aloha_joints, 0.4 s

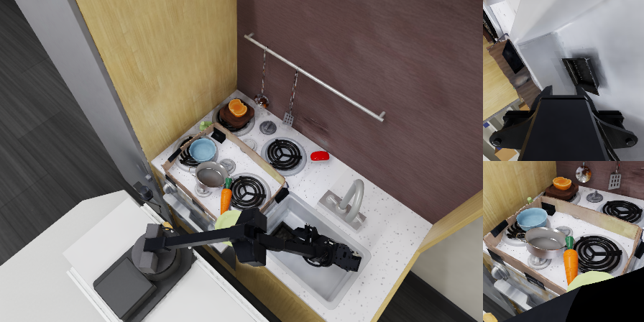R joints -51 58 -30 32 108 -31, 282 -223 67, -2 86 -52, -42 -48 -77, 27. Camera -37 -301 946, 38 34 -86, 67 -75 1
[-0.898, 1.013, -0.523, 0.567, 1.890, -0.540, 0.48]

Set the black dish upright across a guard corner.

[-0.932, 1.018, -0.514, 0.554, 1.805, -0.956, 0.36]
